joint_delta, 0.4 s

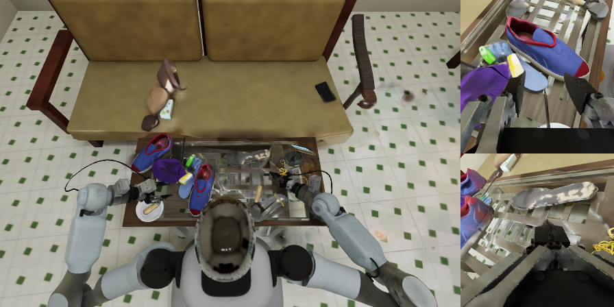R joints -149 18 106 136 103 -22 -3, 390 -206 92, 65 58 -50, 39 -81 -43, 0. L joints 100 -27 -94 -127 -37 40 81, 294 246 146, 29 -68 -67, -93 -36 -4, 49. Camera -17 -4 1147, 43 -1 -90, -1 -100 1

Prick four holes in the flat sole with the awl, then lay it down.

L734362281512525378559499
